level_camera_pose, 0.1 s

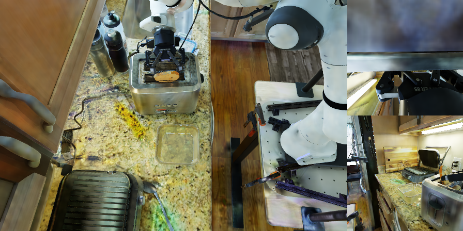R -24 651 482, 6 41 -91, 100 -3 6, 78. Camera 850, 0 89 45, 100 0 0
R494663370506541409600497506078

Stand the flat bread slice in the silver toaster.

R494666371505553415600500505079
